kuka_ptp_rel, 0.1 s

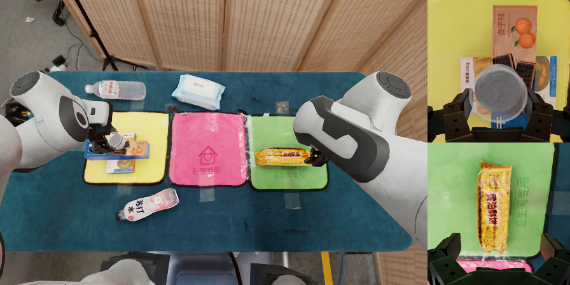R joints -26 -7 22 -147 16 138 23, 438 -262 159, -1 14 -99, -99 -10 0, 85. L joints 4 2 13 -147 -19 147 70, 427 358 105, 3 -17 -99, -99 -14 0, 54. Camera 153 -4 850, 37 3 -93, 9 -100 0

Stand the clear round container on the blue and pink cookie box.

R: PTP_REL {A1 -0.01, A2 0.03, A3 -0.04, A4 0.07, A5 0.04, A6 -0.10, A7 -0.15}
L: PTP_REL {A1 -0.05, A2 -0.01, A3 0.07, A4 0.00, A5 0.06, A6 -0.07, A7 0.01}
L: GRIP(13.5)
